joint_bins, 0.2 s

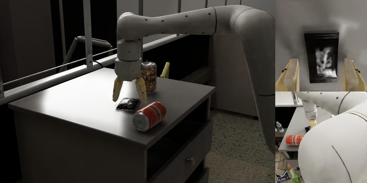R joints 49 20 -15 72 0 87 -70, 633 52 20, 1 0 -100, 96 28 1, 89. Camera 48 979 448, 48 -81 -34, -86 -51 0

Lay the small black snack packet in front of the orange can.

128 128 127 130 128 126 128 139
